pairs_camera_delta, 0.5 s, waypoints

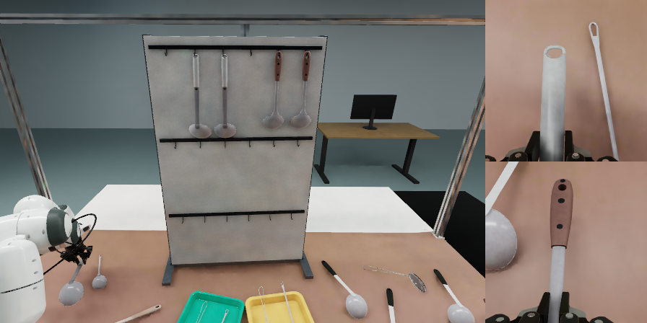R 1008 620 988, 7 61 79, 98 8 -16, 13. L -788 493 1319, -5 84 54, 95 -13 29, 25. Camera 1057, 0 -92 -38

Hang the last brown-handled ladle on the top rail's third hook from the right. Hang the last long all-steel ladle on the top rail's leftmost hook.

R: position x=+1 y=+2 z=-2 rotation rx=-0.3 ry=-0.3 rz=-0.6 grip=-13 | L: position x=-4 y=-1 z=+0 rotation rx=-0.3 ry=-0.5 rz=+0.7 grip=-25
